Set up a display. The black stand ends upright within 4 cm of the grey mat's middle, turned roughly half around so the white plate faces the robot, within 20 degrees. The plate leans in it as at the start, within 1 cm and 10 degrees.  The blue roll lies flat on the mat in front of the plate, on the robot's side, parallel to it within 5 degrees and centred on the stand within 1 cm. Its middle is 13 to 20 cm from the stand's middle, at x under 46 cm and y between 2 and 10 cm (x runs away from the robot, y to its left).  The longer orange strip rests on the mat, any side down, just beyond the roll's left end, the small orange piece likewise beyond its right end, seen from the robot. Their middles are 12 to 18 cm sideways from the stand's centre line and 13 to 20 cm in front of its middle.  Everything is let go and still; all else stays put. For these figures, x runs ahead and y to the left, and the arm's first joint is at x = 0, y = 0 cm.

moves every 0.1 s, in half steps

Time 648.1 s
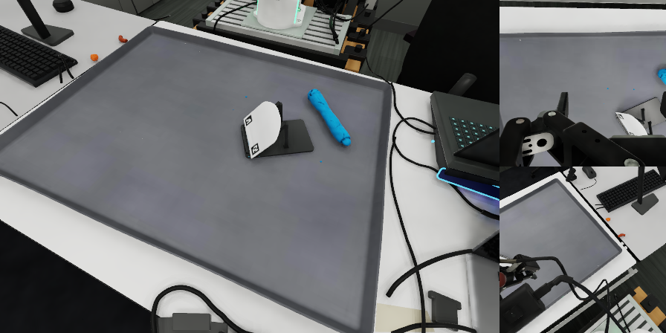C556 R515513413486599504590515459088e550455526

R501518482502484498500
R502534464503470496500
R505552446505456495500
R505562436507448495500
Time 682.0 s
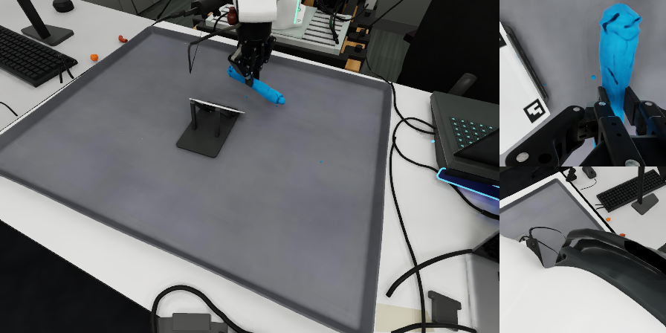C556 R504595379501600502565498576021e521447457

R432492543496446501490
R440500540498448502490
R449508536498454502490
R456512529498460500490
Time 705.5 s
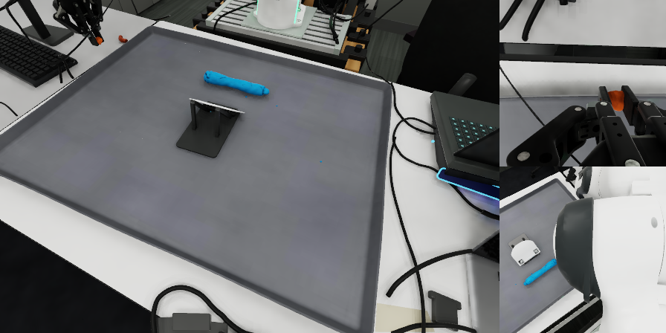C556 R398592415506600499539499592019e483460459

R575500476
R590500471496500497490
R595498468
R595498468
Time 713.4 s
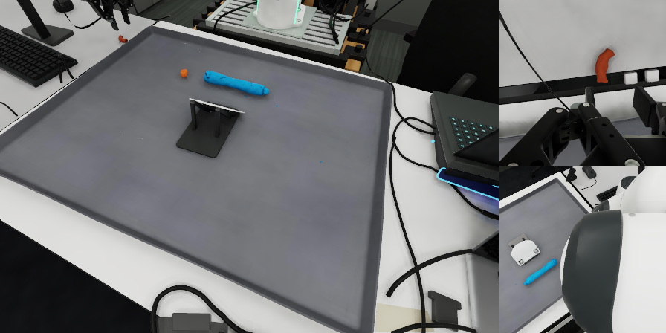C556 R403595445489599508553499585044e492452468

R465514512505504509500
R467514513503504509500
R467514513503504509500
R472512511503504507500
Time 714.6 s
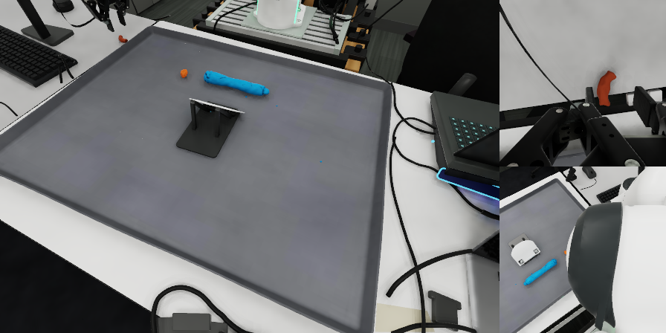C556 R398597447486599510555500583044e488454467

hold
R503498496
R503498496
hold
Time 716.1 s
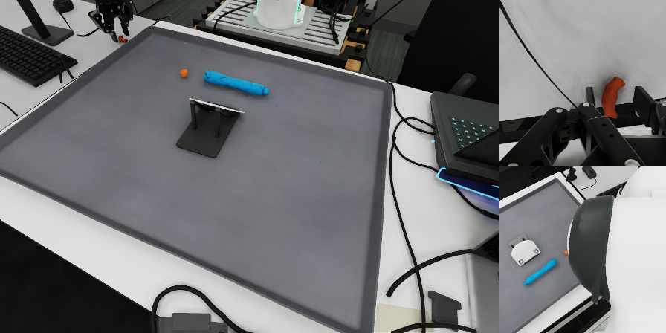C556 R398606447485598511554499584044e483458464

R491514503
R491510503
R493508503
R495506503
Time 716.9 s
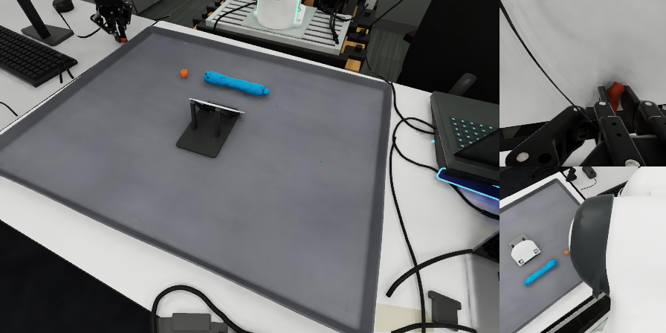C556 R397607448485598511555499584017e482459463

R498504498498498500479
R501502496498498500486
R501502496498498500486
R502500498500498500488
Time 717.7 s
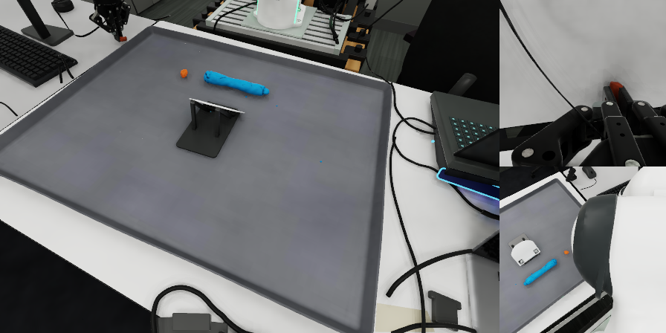C556 R396606447484598509554501584010e482459464

R521416496
R529410497
R532430502
R534454504
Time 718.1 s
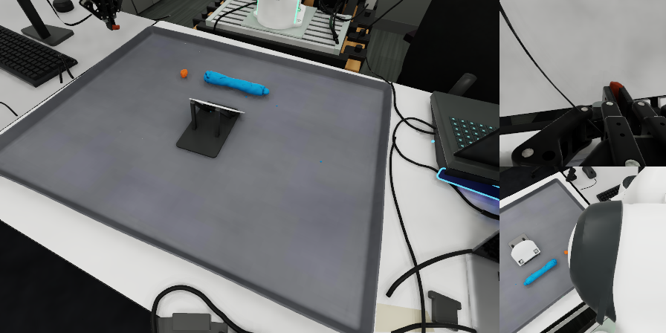C556 R395596445483598508554502584010e487455467

R533474508
R529486507505500495490
R527490507505500495490
R523488506
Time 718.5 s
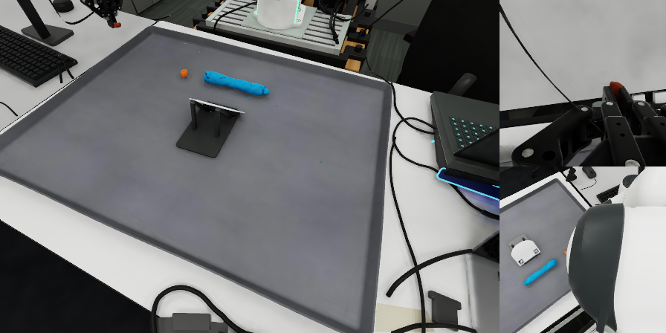C556 R397595446484598509554501584010e489453468

R519486505
R513488506
R507492505
R503496505
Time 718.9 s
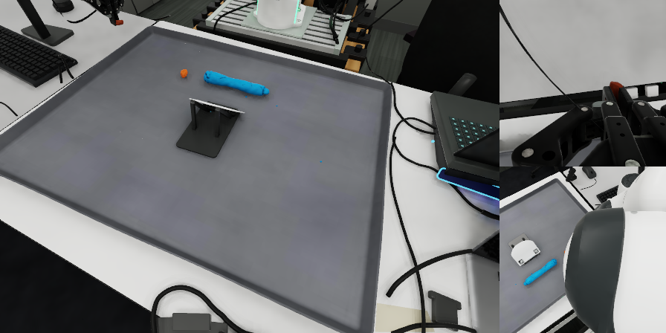C556 R399593446485598510553499585010e491452468

hold
hold
R496504499
R496504499
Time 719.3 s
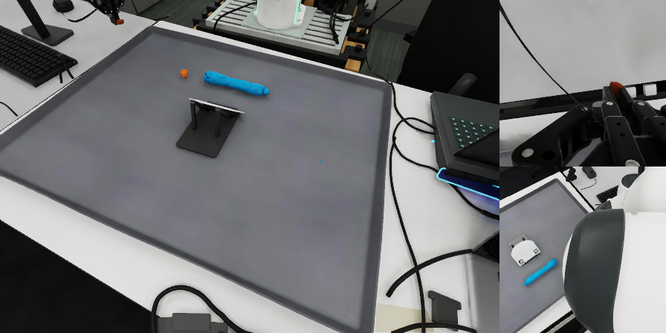C556 R399593447485598510554499584010e492452468

R496504499
R496502499
R496502499
R496502499
R496502499
R519502485
R543502473
R568500459
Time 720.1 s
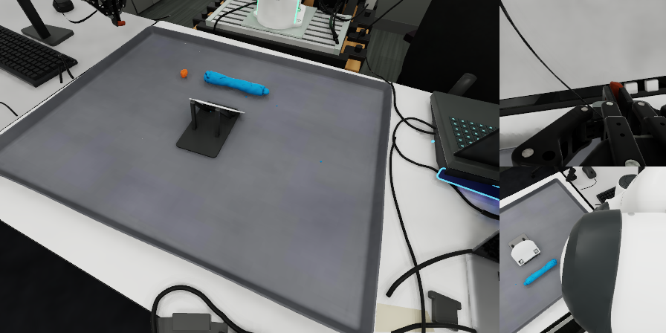C556 R402594445486598511554498584010e492452468

R583496453
R591488453
R591484455
R593484457
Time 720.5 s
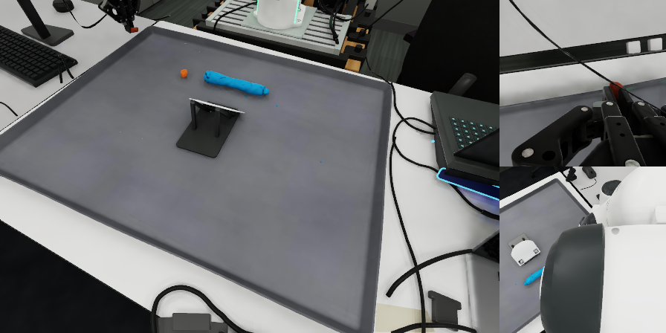C556 R414594437486598512554497584010e497450467

R593484457495500503490
R593484455495500503490
R591486453493500503490
R592486451493498503490
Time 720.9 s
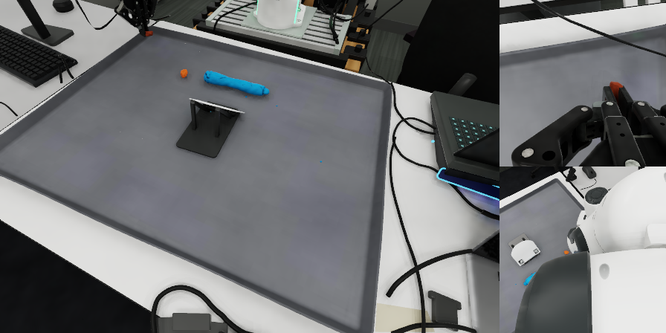C556 R427594431486598512555497584010e503447468

R592486451493498503490
R592486451495500503490
R589486453
R589486453
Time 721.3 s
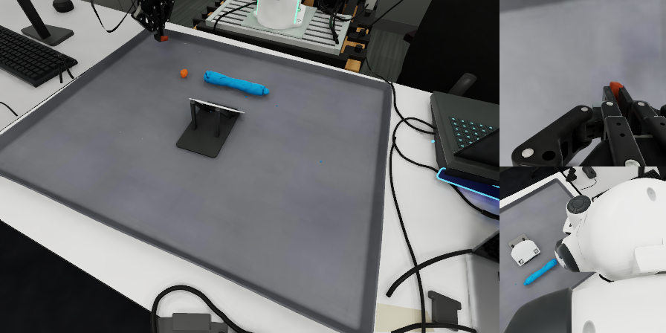C556 R439593423486598512554498584010e508445469

R589486455
R591486457
R590486459
R590486461
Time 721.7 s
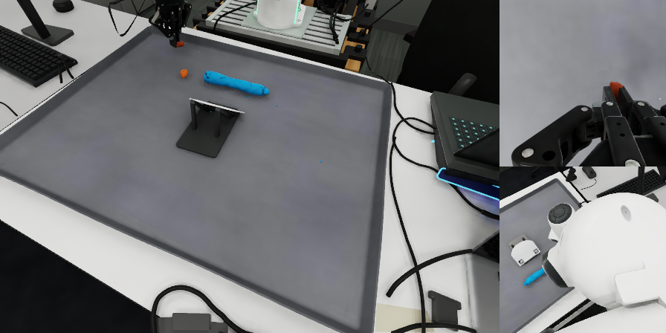C556 R452593415485598511554499584010e513444470

R588486460
R588486460
R588486460
R588486460
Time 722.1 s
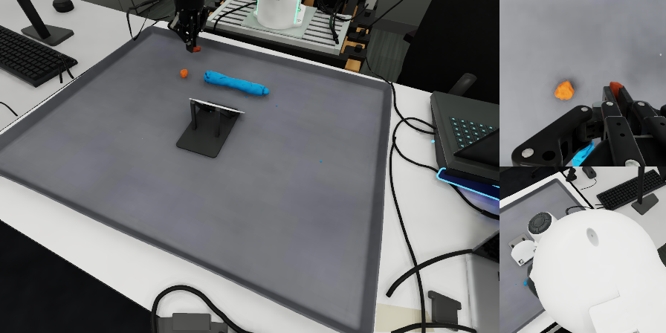C556 R465592408485598511554499584010e517443470

R590486459
R590486459
R590486459
R590488459
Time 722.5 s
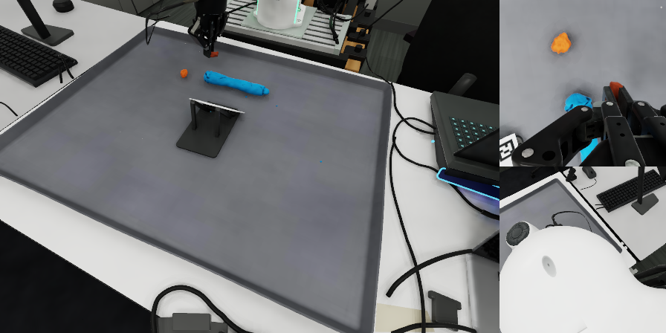C556 R477592402484598510554500584010e520443469

R590488459
R591488457
R589486455
R588486450
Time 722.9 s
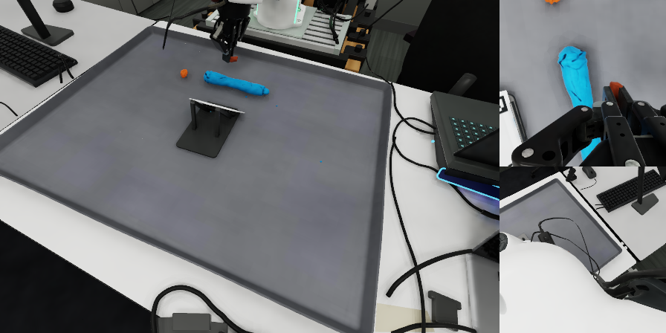C556 R490591395484598510553500584010e523443468

R588488450
R588490448
R588494448
R590498449
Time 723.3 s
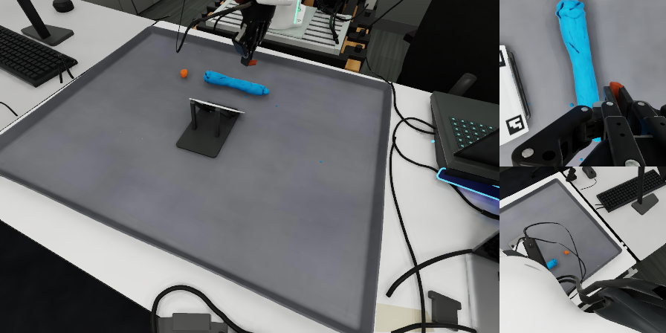C556 R502589389483598509553502585010e525443467

R590500447
R592502447501502494490
R593502445501502494490
R590512447503502494490
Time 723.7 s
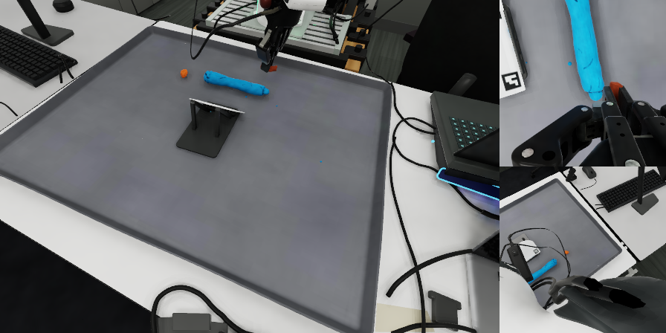C556 R515588382483598508553502585010e526444463

R588520448503502494490
R565520463503502494490
R548536472503502494490
R532546479
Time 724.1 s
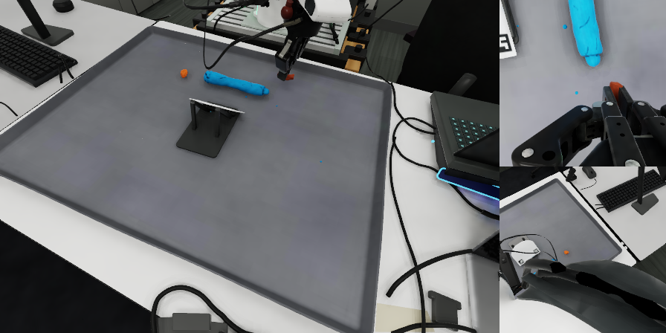C556 R524591377484598509554501584010e526446458

R526552480
R522544479
R520542479
R514536480
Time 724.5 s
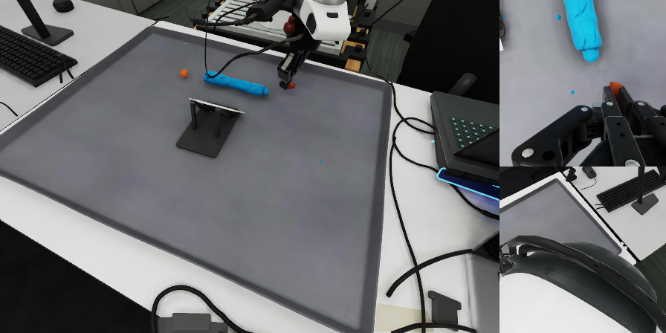C556 R525597377484598511554499584010e524448452

R511532482
R509528483
R507526483
R507526483
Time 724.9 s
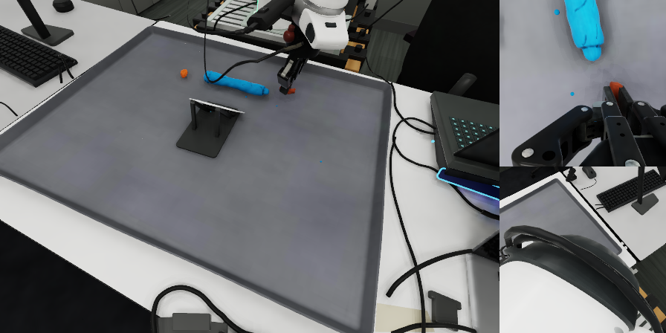C556 R526600377484598512554499584010e523450449

R507526483
R509522485
R509516485
R509510485
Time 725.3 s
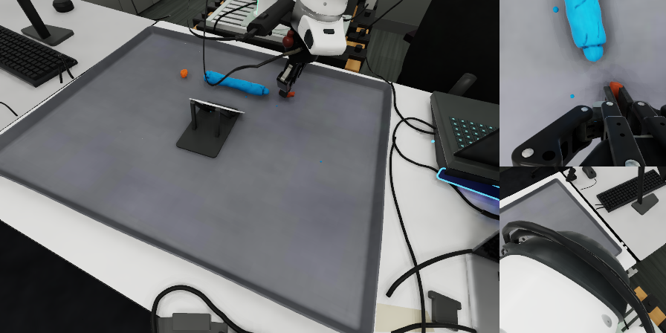C556 R526603377484598512554499584010e523451447

R509506483
R507506485
R506506489
R503506492
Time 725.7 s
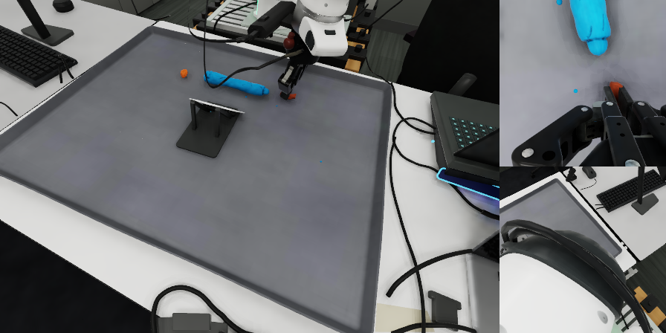C556 R527603375485598510554500584010e523451446

R503504496
hold
hold
hold
hold
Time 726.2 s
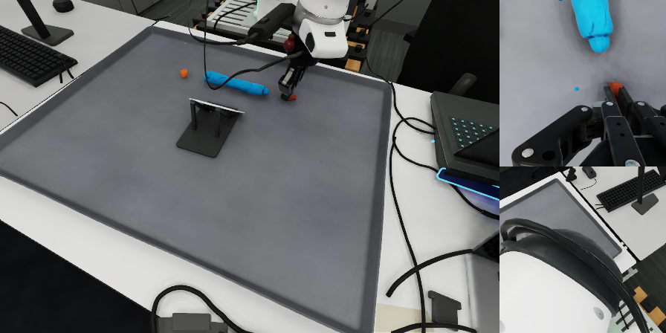C556 R527604375486598510554500584010e523452445

R500498500500500502520
R500498500500500502520
R500498502500500500519
R500498502500500500510
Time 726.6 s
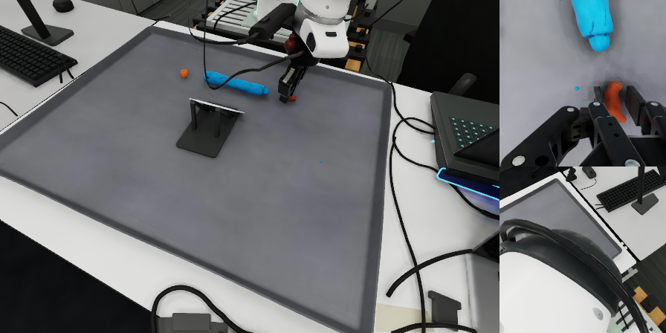C556 R527604375485598510554500584029e523452446

R500476500
R504454499
R507432497
R510414502
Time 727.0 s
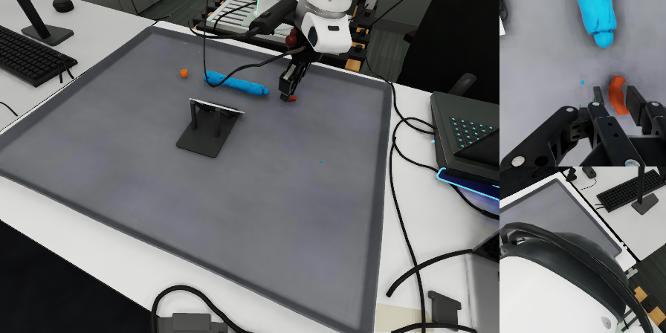C556 R527600373485599508555502584030e524450448

R509404508504498499540
R508400514504498499540
R503402517506498499540
R501404518506496499540
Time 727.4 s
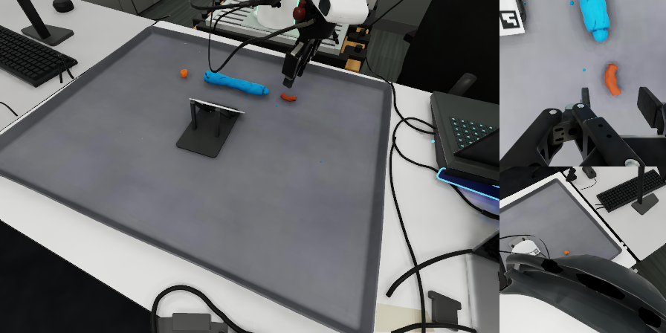C556 R528587371484598508555502583056e527446457

R501410518506496499537
R503416519505496497528
R503442519505496497518
R503464519505496497509
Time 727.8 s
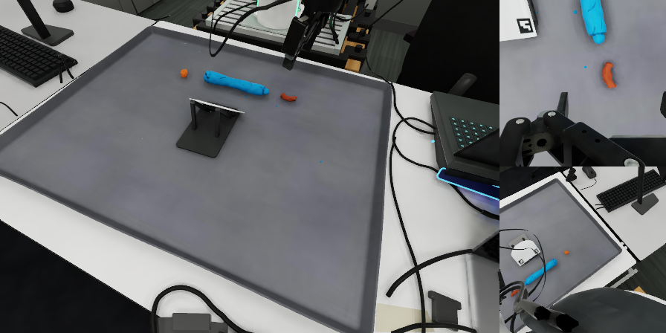C556 R528577371484598507555503583088e529444464

R504482521507498497500
R504492521507498495500
R507494519507498495500
R504494515505498497500
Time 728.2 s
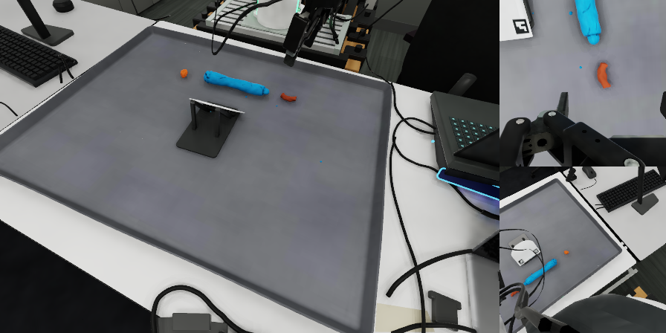C556 R529576373485598509555501584088e530444465

R498494510
R497496506
R497498504
hold
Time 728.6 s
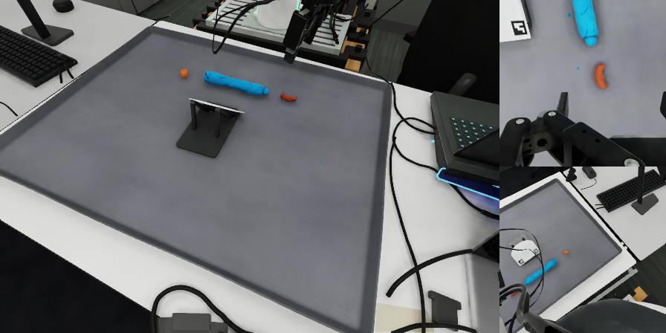C556 R528575373485598510554500584088e530443466

hold
hold
hold
hold
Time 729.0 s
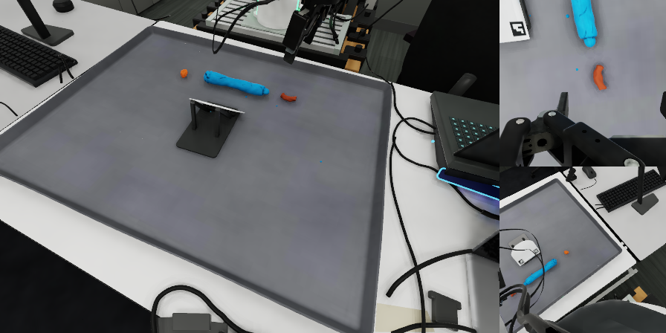C556 R528575374485598510554500584088e530443466

hold
hold
hold
hold
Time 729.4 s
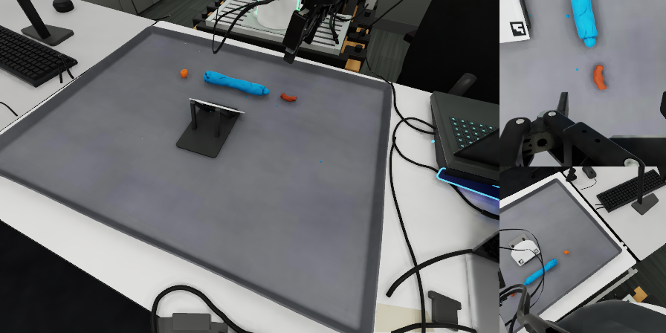C556 R528575374485598510554500584088e530443466

hold
hold
hold
hold
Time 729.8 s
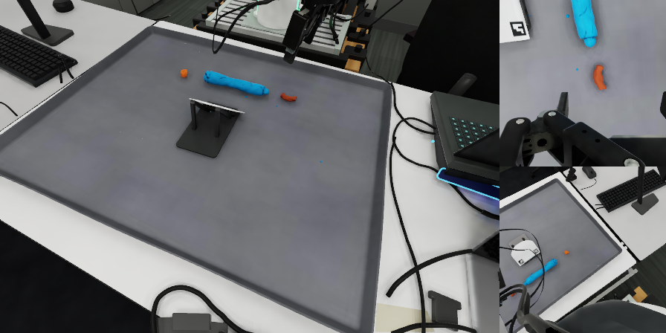C556 R528575374485598510554500584088e530443466

hold
hold
hold
hold
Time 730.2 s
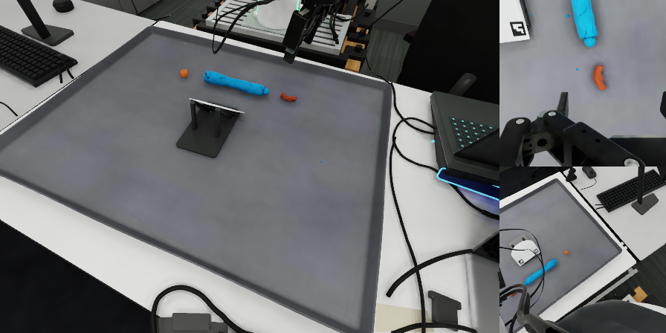C556 R528575374485598510554500584088e530443466

done
